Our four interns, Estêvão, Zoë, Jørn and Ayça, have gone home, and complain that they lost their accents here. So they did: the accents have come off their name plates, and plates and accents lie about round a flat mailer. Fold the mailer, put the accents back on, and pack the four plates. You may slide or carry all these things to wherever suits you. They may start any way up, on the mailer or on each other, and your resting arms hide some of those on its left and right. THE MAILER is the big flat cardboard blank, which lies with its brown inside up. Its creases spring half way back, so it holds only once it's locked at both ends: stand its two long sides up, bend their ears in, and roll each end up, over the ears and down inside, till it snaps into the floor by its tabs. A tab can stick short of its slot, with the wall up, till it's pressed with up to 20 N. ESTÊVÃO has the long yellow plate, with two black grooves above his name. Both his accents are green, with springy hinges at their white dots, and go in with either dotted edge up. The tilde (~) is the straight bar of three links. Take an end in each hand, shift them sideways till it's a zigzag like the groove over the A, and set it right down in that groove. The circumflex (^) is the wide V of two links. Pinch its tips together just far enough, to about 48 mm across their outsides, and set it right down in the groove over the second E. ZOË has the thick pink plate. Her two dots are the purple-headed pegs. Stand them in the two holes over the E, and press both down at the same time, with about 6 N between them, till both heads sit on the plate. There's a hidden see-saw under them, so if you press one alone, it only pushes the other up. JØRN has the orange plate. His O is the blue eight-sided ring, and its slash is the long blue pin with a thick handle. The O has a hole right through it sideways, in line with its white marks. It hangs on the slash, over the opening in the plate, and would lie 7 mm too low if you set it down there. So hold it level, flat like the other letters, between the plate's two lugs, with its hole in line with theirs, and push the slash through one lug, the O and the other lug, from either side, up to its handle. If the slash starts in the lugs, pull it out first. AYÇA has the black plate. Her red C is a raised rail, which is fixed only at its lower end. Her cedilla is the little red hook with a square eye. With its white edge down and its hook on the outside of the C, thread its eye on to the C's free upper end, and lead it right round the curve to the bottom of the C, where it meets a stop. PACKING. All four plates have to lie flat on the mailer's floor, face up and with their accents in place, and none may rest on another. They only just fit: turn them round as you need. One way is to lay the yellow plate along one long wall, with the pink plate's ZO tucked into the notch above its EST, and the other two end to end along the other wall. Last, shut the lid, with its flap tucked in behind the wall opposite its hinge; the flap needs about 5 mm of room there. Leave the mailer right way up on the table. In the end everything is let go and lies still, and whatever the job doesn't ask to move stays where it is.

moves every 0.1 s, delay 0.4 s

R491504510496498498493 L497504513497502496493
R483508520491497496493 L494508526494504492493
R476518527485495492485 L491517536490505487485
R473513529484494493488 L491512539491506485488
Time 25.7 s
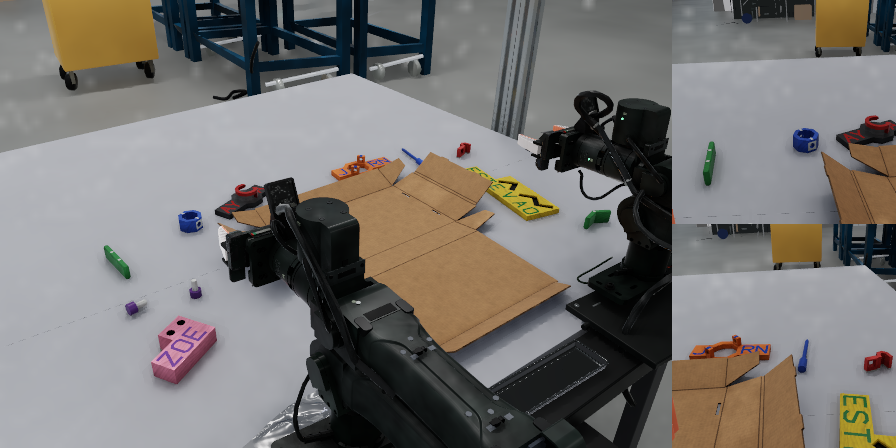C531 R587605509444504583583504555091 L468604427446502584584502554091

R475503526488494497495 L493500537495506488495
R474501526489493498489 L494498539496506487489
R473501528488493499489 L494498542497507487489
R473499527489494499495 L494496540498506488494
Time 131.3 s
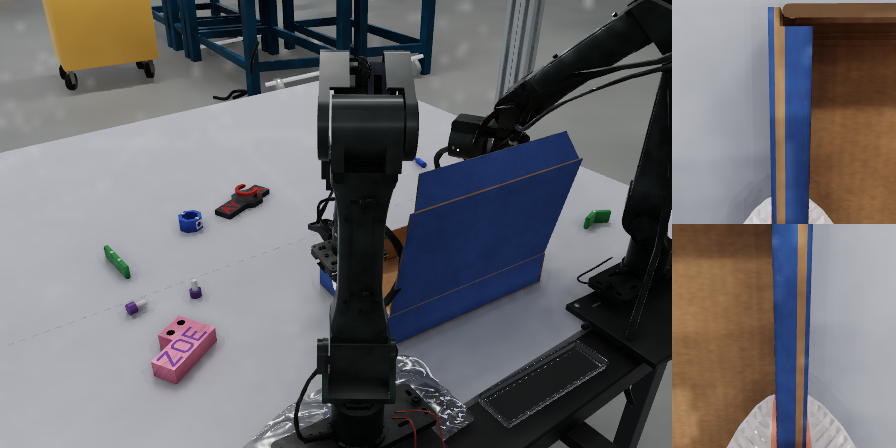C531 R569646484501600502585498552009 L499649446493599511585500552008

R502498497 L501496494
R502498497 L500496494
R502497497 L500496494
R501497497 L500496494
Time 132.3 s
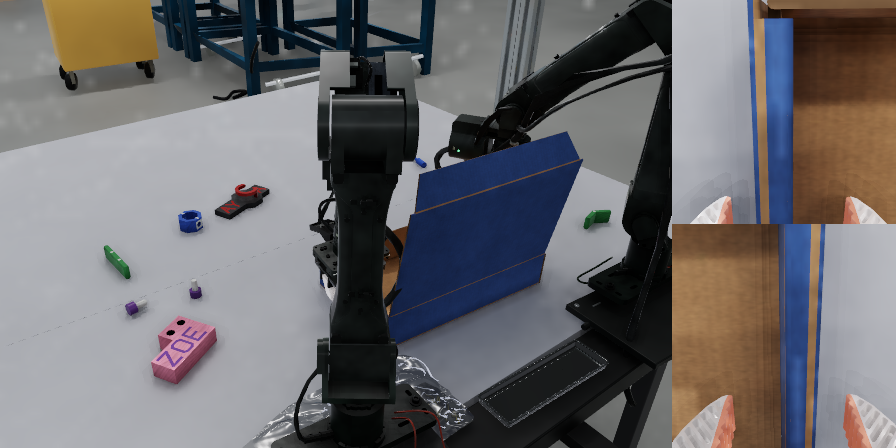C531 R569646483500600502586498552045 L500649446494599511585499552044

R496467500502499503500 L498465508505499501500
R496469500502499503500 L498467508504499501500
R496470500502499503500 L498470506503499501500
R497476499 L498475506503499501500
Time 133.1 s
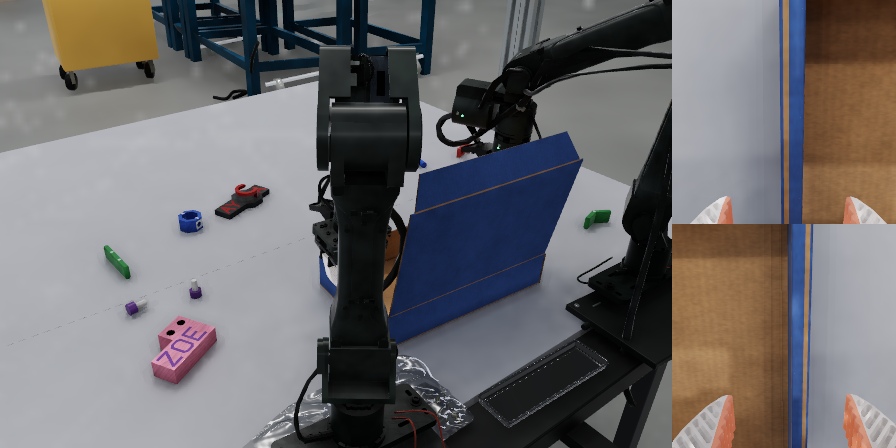C531 R567631484497600504586501552045 L500637444494600508585501552044

R505501496499499497500 L498489504
R505501496 L498489504
R504501496 L498489504
R504501496 L498490503
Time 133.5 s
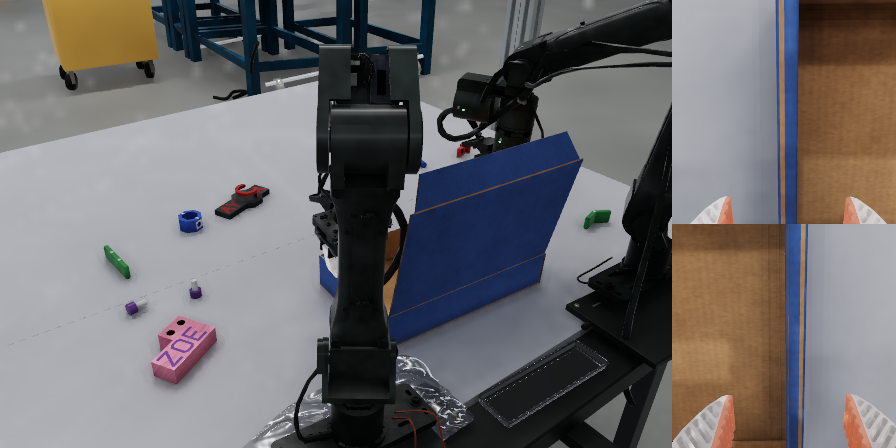C531 R568629484498600504586500552045 L500634444494599509585500552044

R504501496 L498490503
R504501496 L498491503
R504501496 L498491503
R503501497 L498491502
R502500498 L498491502
L498491502
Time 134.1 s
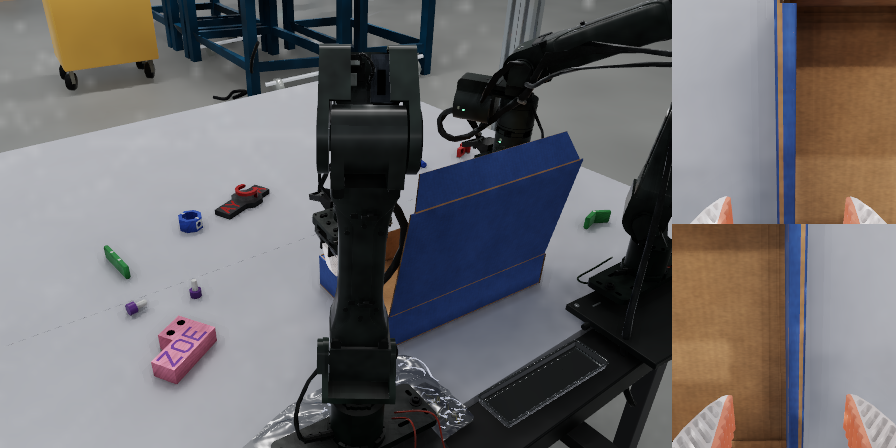C531 R568629484498600504586500552045 L500634444494599509585500552045

L498491502
L498491502
L498492504
L498495503
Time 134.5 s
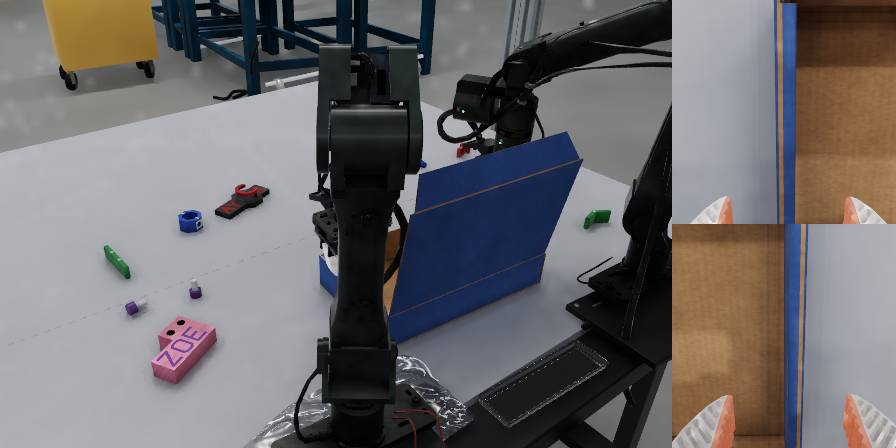C531 R568629483499600503585499552045 L500634444494599509585500552045

L498498501
hold
hold
L493499499500496499500
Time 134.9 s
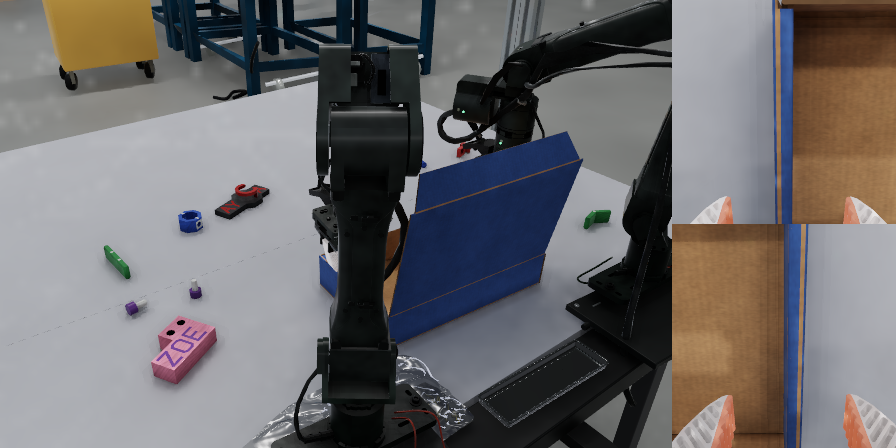C531 R568629483499600503585499553045 L500632445494599511585499552045

L488499499499493498500
L476499498498486495500
L468500498498481493500
L463503497498478491500
L464506497497477490500
L466510496496477489500
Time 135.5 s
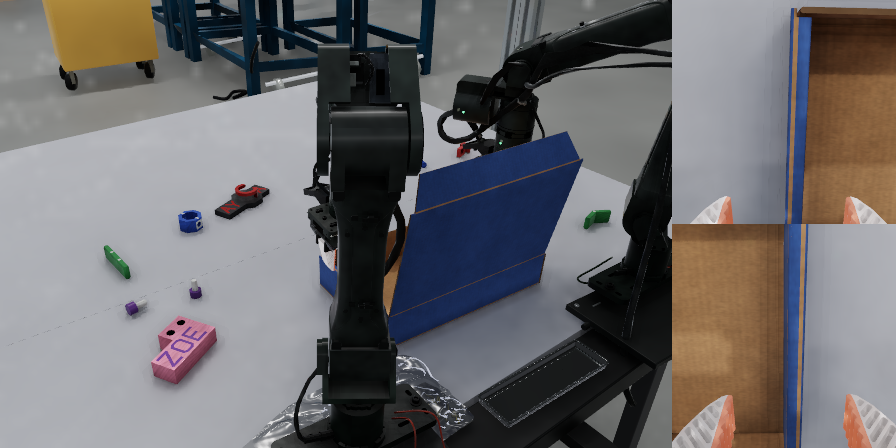C531 R568629483500600503585499553045 L498631445494599510583499556045

L467511497496477489500
L467511496496477489500
L466511497497477489500
L466511497497477488500
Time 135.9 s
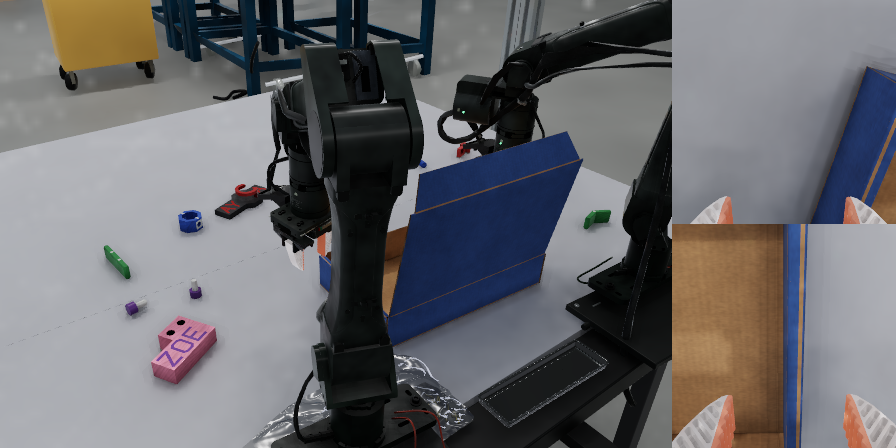C531 R568629483500600503585499553045 L483630444500600509563493577045

L467512497498477488500
L467512497498477488500
L467512497498477488500
L467512497498476488500
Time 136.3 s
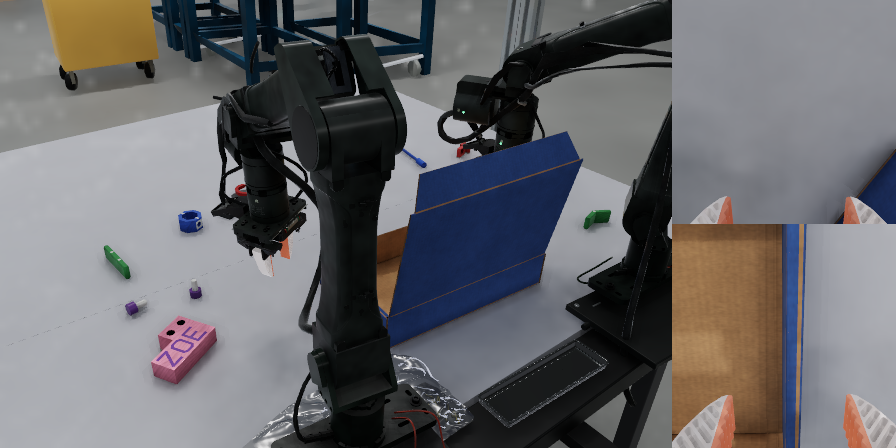C531 R568629483500600503585499553045 L470632442507599508540490591045

L467512497499476488500
L467512497499475487500
L467512498500475487500
L467513498500475487500
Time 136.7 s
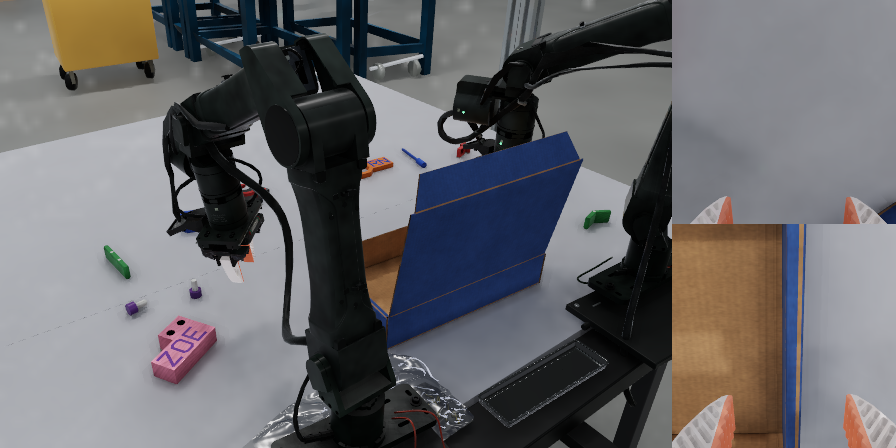C531 R568629483500600503585499553045 L457634441514598510515488598045

L467513498500475487500
L467513498500475487500
L467514498500475487500
L467514498501475486500
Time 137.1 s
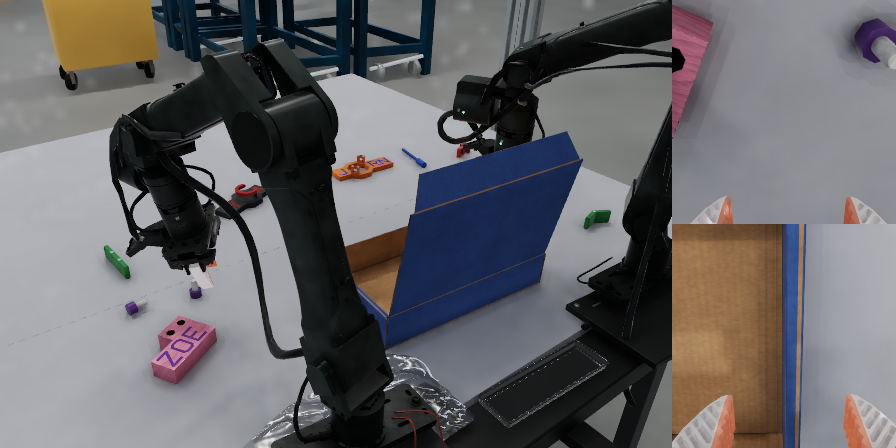C531 R568629483500600503585499553045 L444635440521597515488487598045

L467515498501475486500
L467515498501475486500
L470515498501476487500
L480514499501482489500
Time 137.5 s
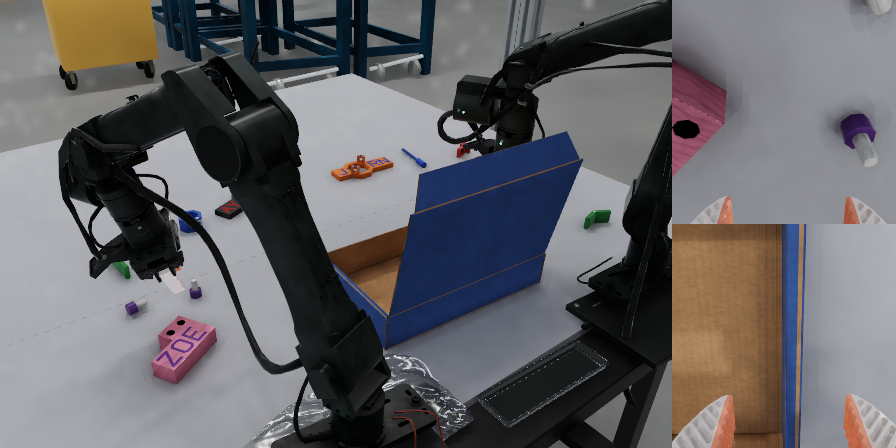C531 R568629483500600503585499553045 L432637439525594522462489592045

L484513499501484489500
L487513499502486490500
L486514499502487491500
L489514497501489491500
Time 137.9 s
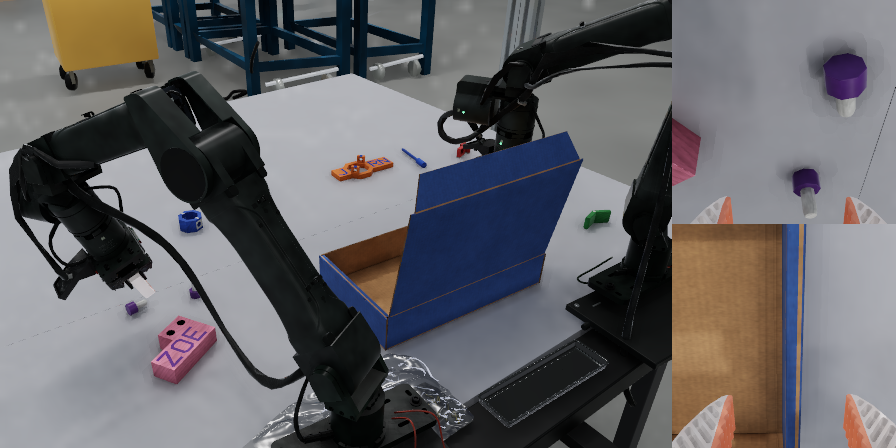C531 R568629483500600503585499553045 L421638438527592529442491581045

L491514498501491492500
L495514499500493493500
L496514498500493493500
L495514498500493493500
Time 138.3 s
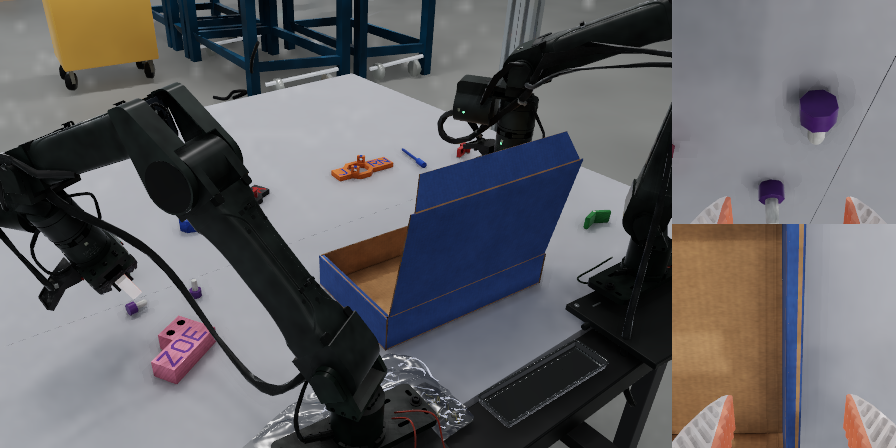C531 R568629483500600503585499553045 L415639438528590535431493572045

L493514497500493492500
L494514496500493492500
L497514497500495494500
L500514498500496495500
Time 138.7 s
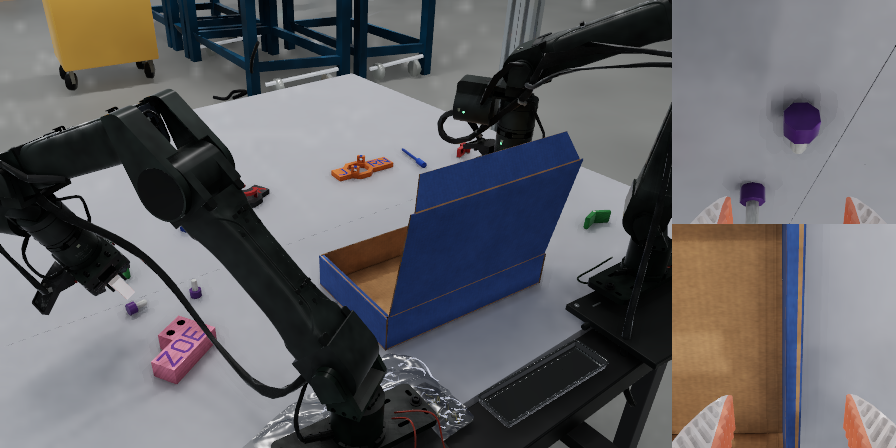C531 R568629483500600503585499553045 L413639438528589537427494568045

L501513498500497495500
L502513498500498495500
L502513498500498495500
L501513498500499495500
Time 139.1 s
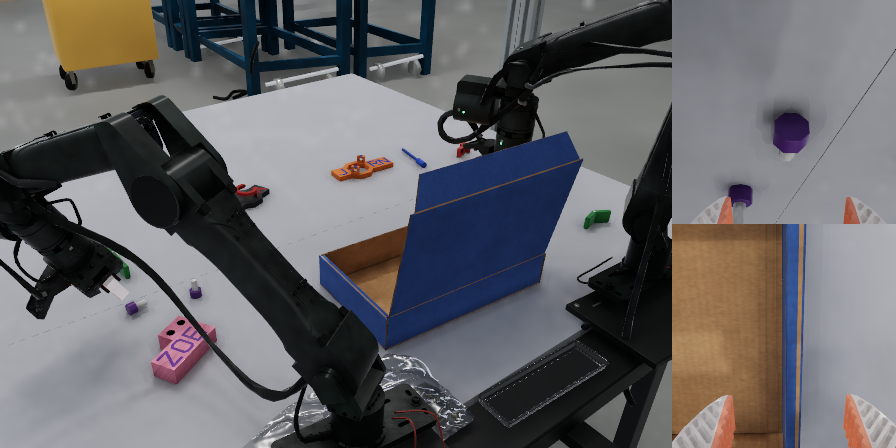C531 R568629483500600503585499553045 L411639438528588538424496565045

L501513498500499496500
L501514498500499496500
L502514498500499495500
L502514497500499495500
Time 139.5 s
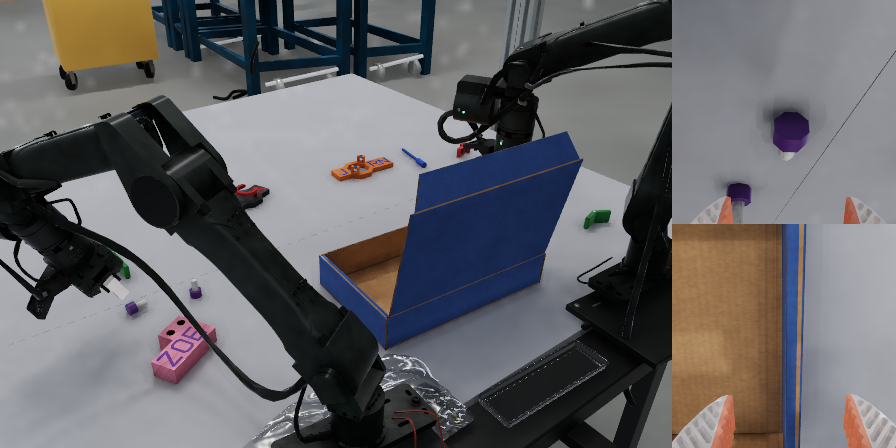C531 R568629483500600503585499553045 L411639438528588538423496564045

L501514498500499496500
L502514498500499496500
L502514498500499495500
L503519496500498493500
L503523496500498493500
L504525495500498492500
L504523495500498492500
L504520496500498493500
L503517497500498494500
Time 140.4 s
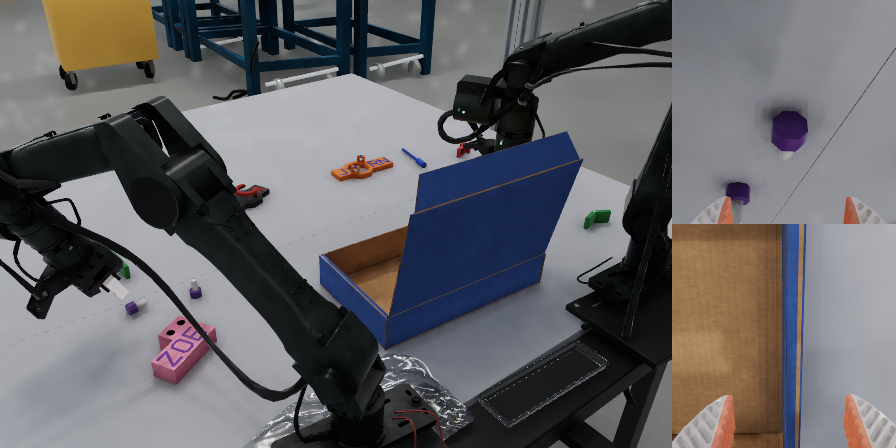C531 R568629483500600503585499553045 L411639438529588539423497564045

L503509499500499497500
L502503501500500499500
L502504500
L502504500
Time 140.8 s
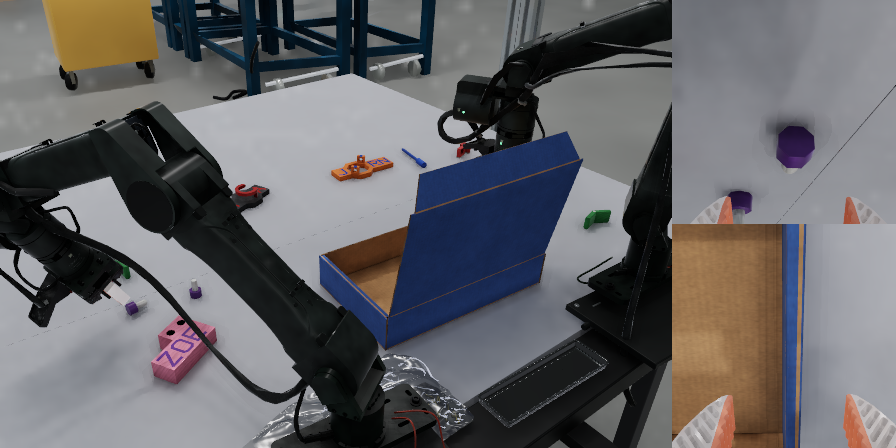C531 R568629483500600503585499553045 L411642438531587539423499563045

L502504500
L502504500
L502504500
L502504500
L502504500
L502504500
L502504500
L502504500
L502504500
L502504500
L502504500
L502505501500501499500
L502506501500502499500
L503509504500504499500
L502512506500507499500
L502515509500508499500
L503518510500509499500
L505518508500507499500
L505518507500505500500
L504517505499504500500
L507519503499503498500
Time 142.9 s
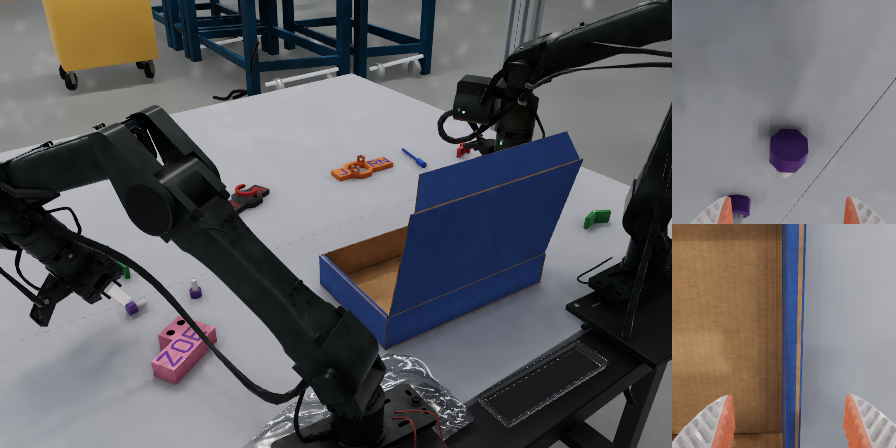C531 R568629483500600503585499553045 L411643439532587538425499566045

L509520501498503497500
L510522501498502497500
L510522501498502497500
L511522501498502497500
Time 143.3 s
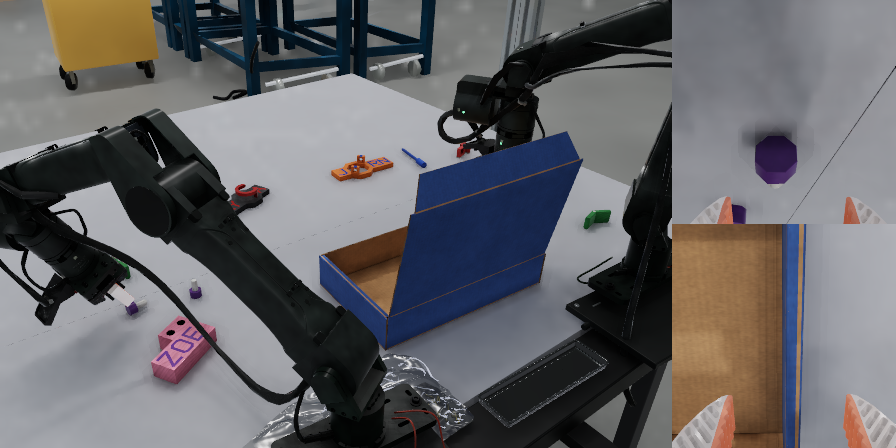C531 R568629483500600503585499553045 L411645442532587538428497569045

L509518500498501497500
L508515499498501496500
L507513498498501497500
L506512499498501497500
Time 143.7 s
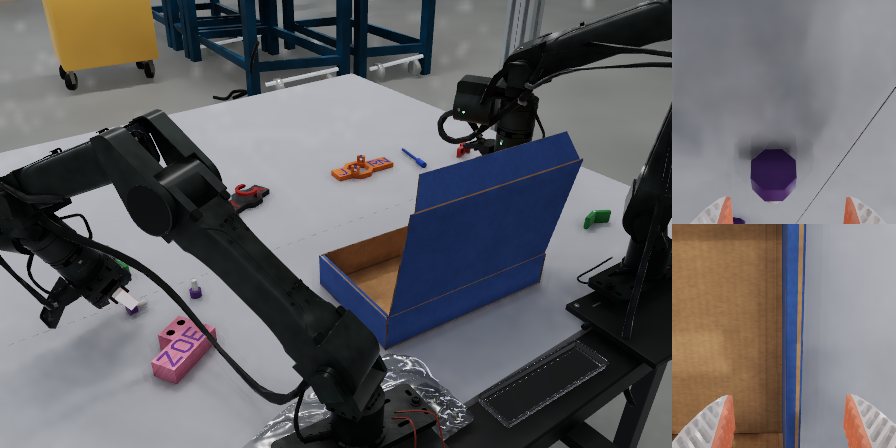C531 R568629483500600503585499553045 L412648443532587537429496570045

L506512498498501497500
L506512498498501497500
L506512499498501497500
L506512499498501497500
L505512499498501497500
L505512499498501497500
L505512499
L505512499
L505512499
L505511499
L505511499498501497500
L505512499
L505512499
L504511499
L504511499
L504511499
L504511499
L504511499
L504509500
L502505500
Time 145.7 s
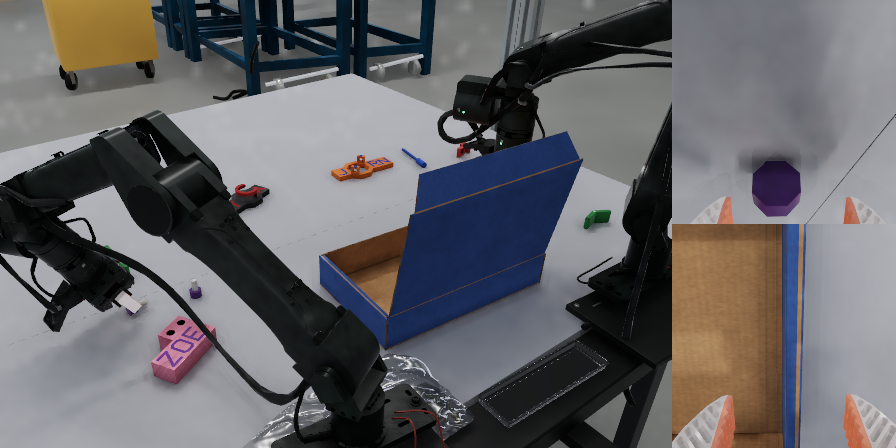C531 R569629483500600503585499553045 L413650443533587537429497570045

L502502500
L501502500
L501502500
L501502500
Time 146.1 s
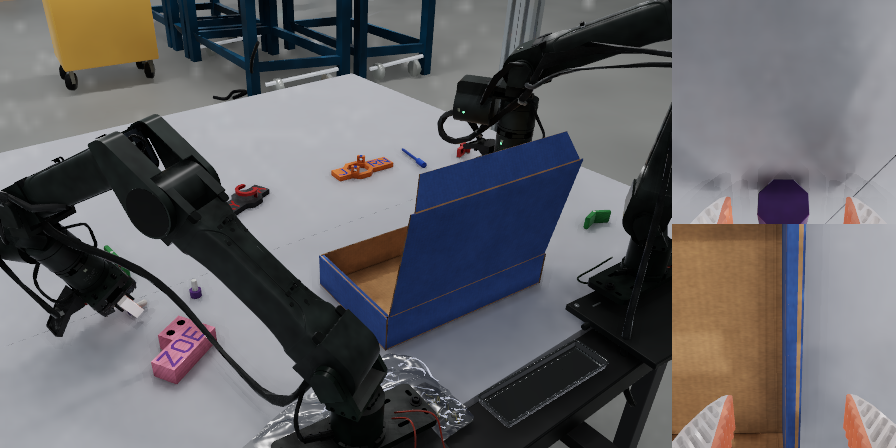C531 R569629483500600503585499553045 L413652443535587536429499570045

L501502500
L501502500
L501502500
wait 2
L500501499500500500492
L500501499500500500492
L500501499500500500484
L500501499500500500484
L500501499500500500484
L500501499500500500486
L500501499500500500491
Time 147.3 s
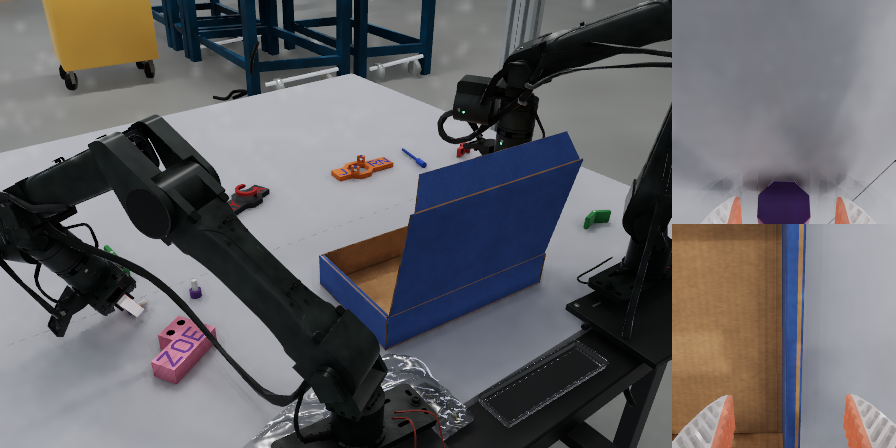C531 R569629483500600503585499553045 L414652443535587536429499571034

L500501499500500500492
L501501499500500500492
L501500499500500500492
L502500499
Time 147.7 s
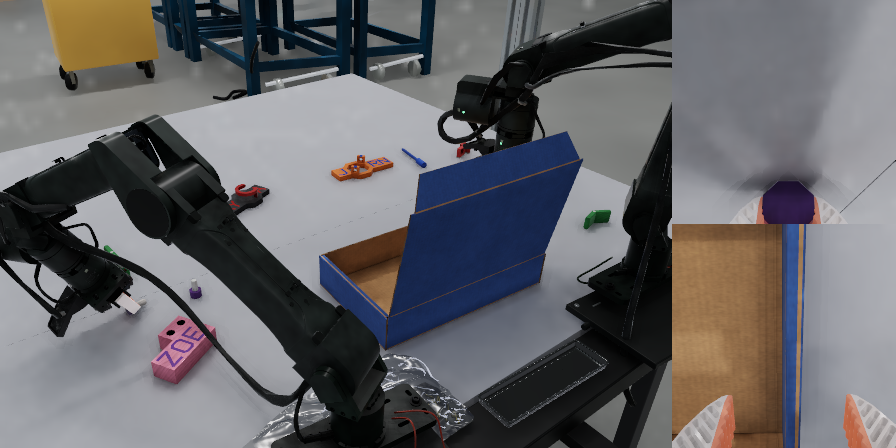C531 R569629483500600503585499553045 L414652443535587536429499571018

L502501499
L502500499
L502500499
L497487501501500502490
L491474503502500505490
L492467503502501507490
L492461504502502508490
L496462500499505513490
L496461500498508519490
L501463497495511522490
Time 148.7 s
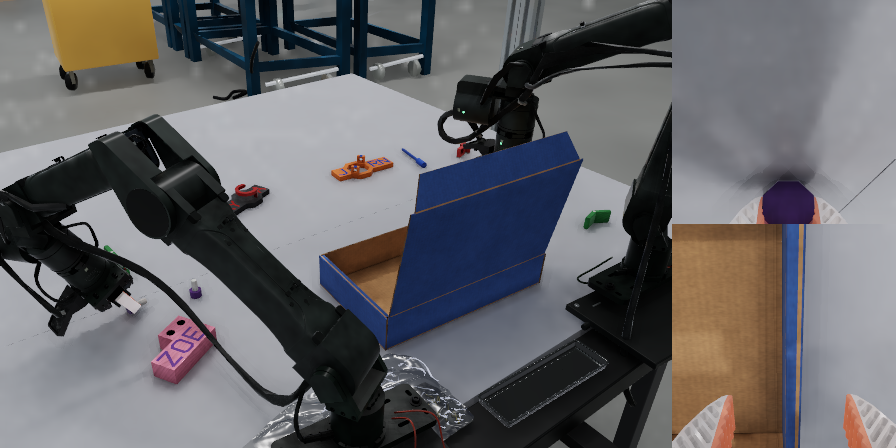C531 R569629483500600503585499553045 L414651443535587536429500571018

L505470493492513522490
L507479489490513522490
L507483487489513522490
L507483485489512522490
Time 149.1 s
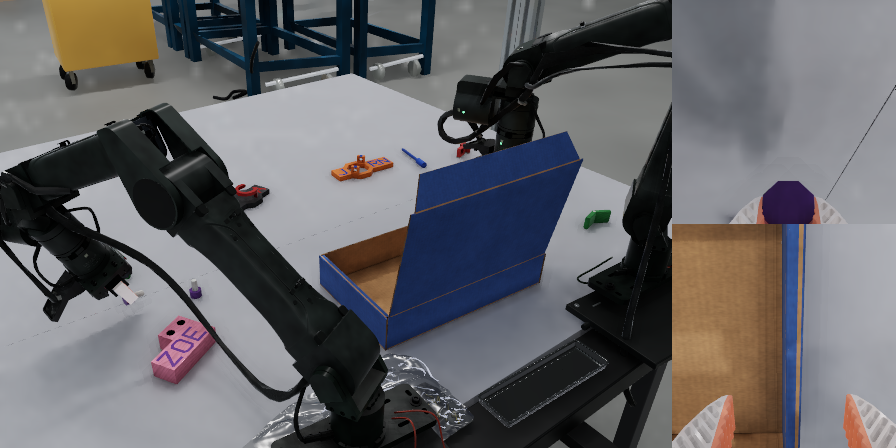C531 R569629483500600503585499553045 L414644443528591531434495575018

L506482485489512523490
L506481484489511523490
L506482484489511523490
L506482483489511523490
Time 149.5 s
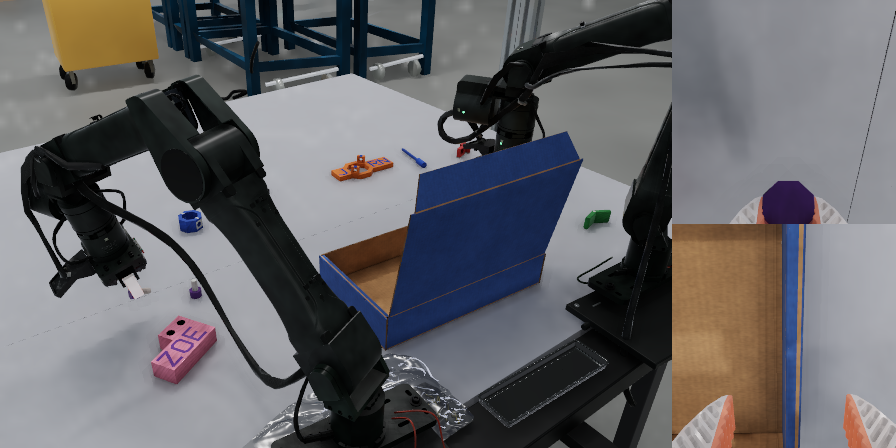C531 R569629483500600503585499553045 L418643441515597520445492583018

L506482483489510523490
L506482482489510524490
L506482483489509524490
L506481483490508525490
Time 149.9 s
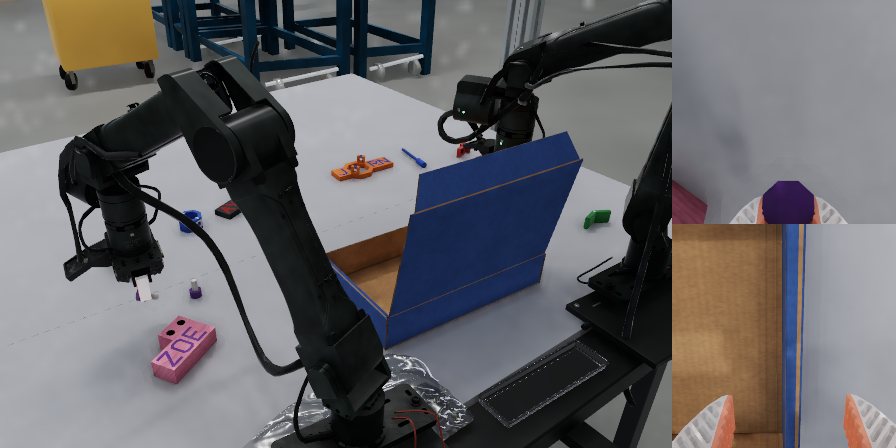C531 R569629483500600503585499553045 L423642437495600507459491591018

L504480483490508526490
L504480483491507526490
L504480483491506527490
L505482482491505527490
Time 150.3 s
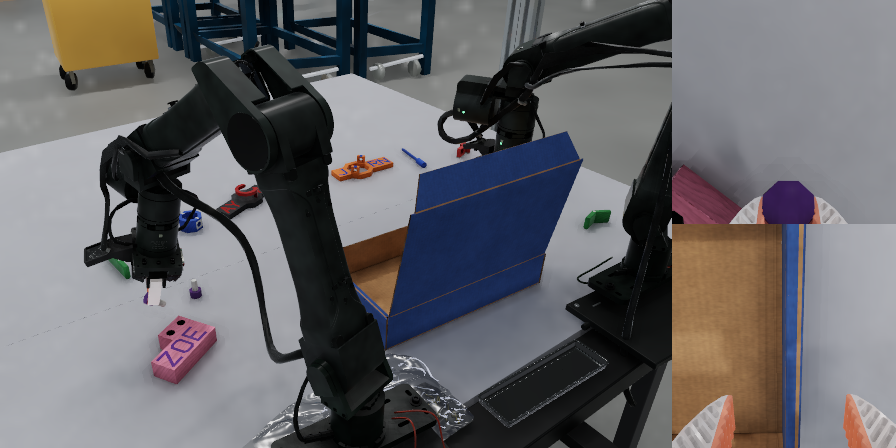C531 R569629483500600503585499553045 L426641434476597500470492595018

L505482481491504527490
L505483481491503527490
L505483481491502527490
L505485482492501526490
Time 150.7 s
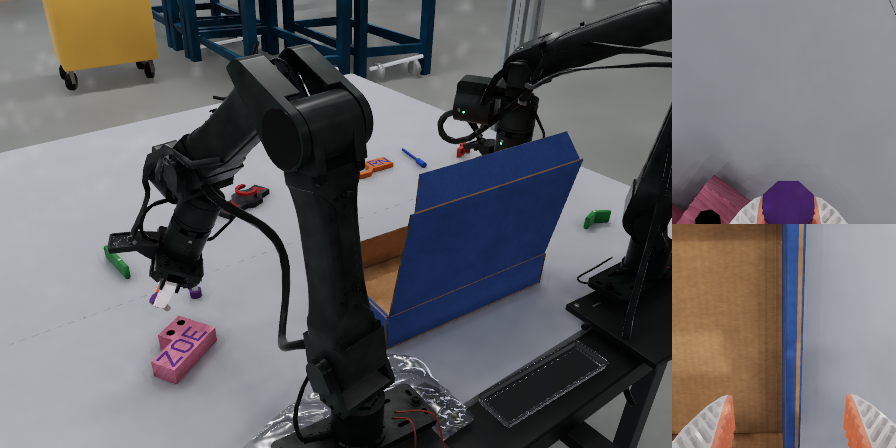C531 R569629483500600503585499553045 L430639430450587497482494598018

L504487482493500523490
L502487484494499519490
L501487487496498515490
L500488490498498514490
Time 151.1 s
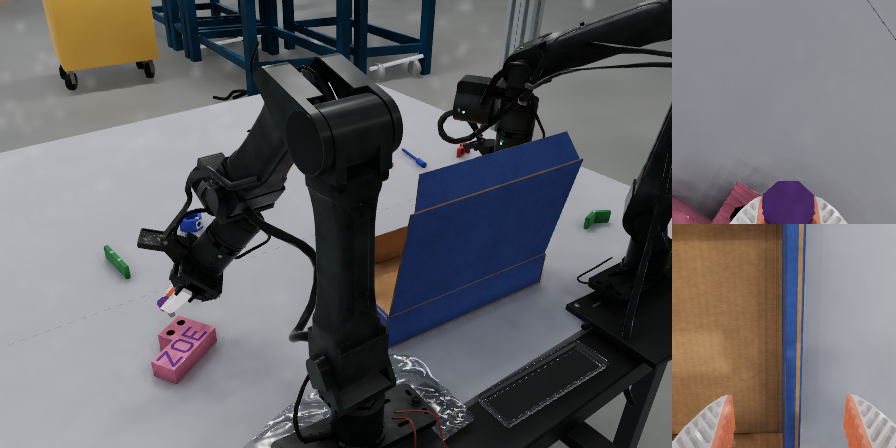C531 R569629483500600503585499553045 L433639428433574495488496599018

L501490491499498514490
L502492491498499513490
L502493491497499510490
L501493492497498507490
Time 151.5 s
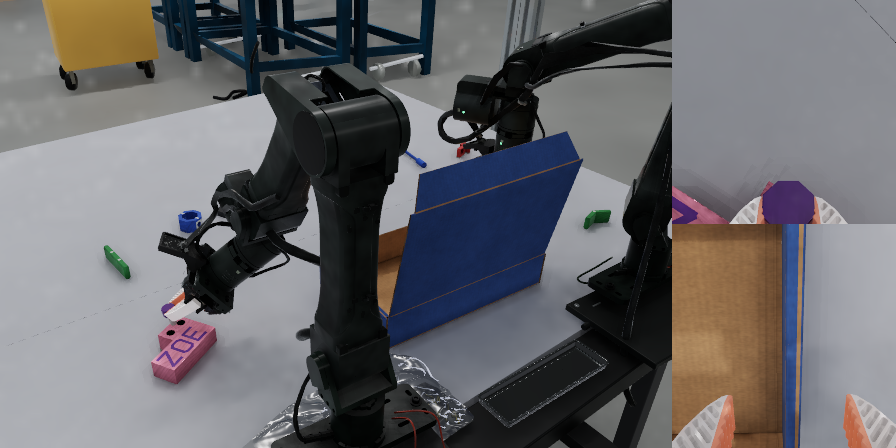C531 R569629483500600503585499553045 L435640424422562493490499600018

L500494494498498505490
L499494496499499504490
L500495496499499503490
L500496496
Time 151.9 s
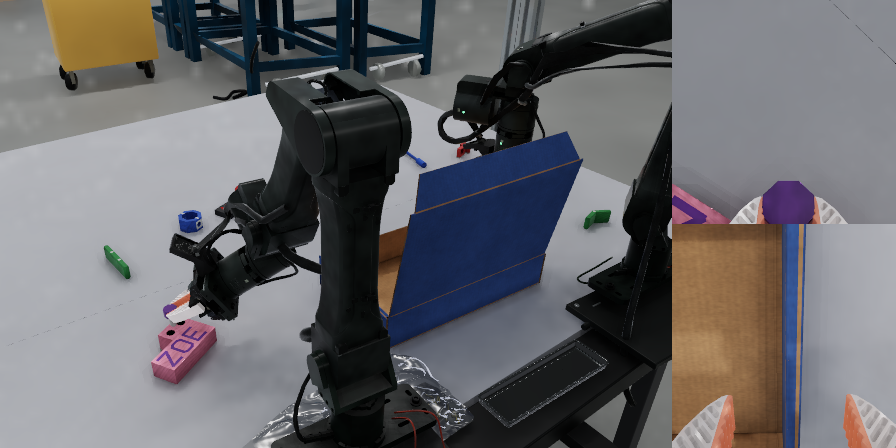C531 R569629483500600503585499553045 L436639423416553492490499600018

L500495497
L500495497
L500495497
L500495497
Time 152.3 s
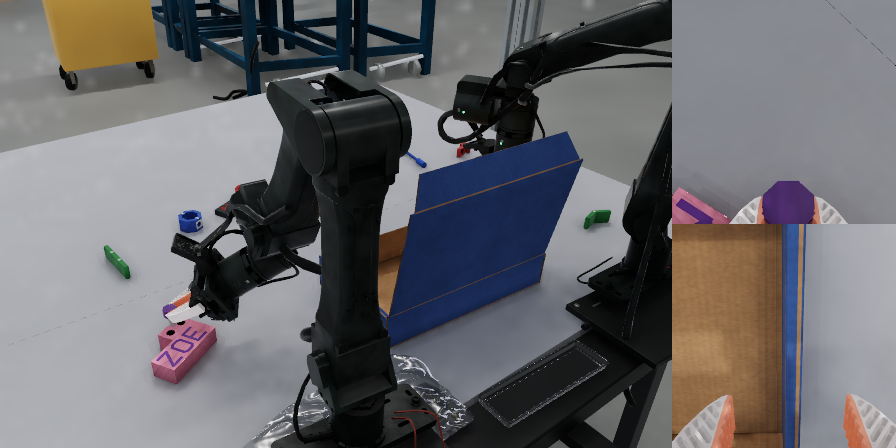C531 R569629483500600503585499553045 L436639423415552492490499599018

L500495497
L500496497
L500497498
L500497499
L500497500
L500497500
L500497500
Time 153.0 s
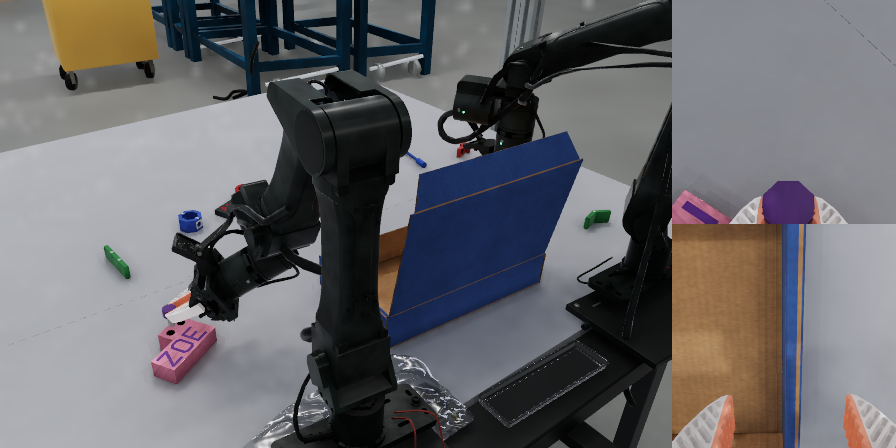C531 R569629483500600503585499553045 L436638422414551491489500599018

L500497500
L500497500
L500497500
L500497500
L500497500
L500498500
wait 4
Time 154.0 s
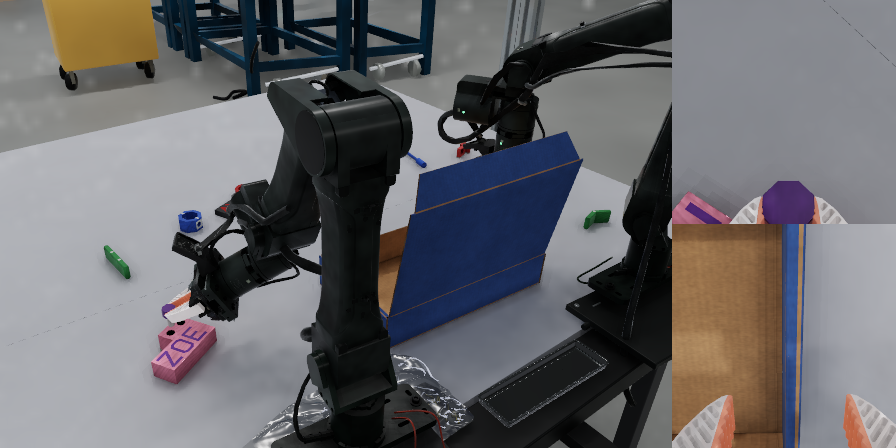C531 R569629483500600503585499553045 L436638422414550491489500599018

L499500500
L499501500
L498503501
L497506501
L496509501
L497513500
L498513499
